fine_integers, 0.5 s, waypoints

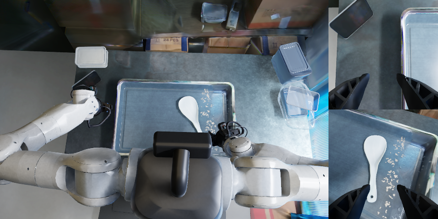R 236 -187 152, 52 25 -82, 43 -90 0, 47. L 319 330 166, 26 0 -97, 0 -100 0, 45. Camera -45 41 1361, 30 0 -96, 3 -100 1
23649,-18681,15151,-28057,-6272,-8894,4679,31888,33039,16606,31106,20,4078,4545

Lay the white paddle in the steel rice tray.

done
